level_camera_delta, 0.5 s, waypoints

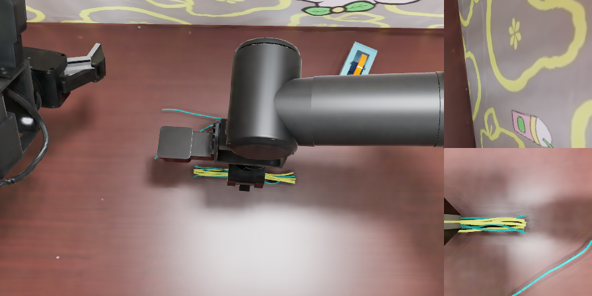R 43 821 189, 0 100 0, 8 0 100, 2. L -215 624 330, 13 58 80, 99 0 -16, 107. Camera 842, 1 96 27, 100 -1 0

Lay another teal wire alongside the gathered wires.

R501486505501499500510
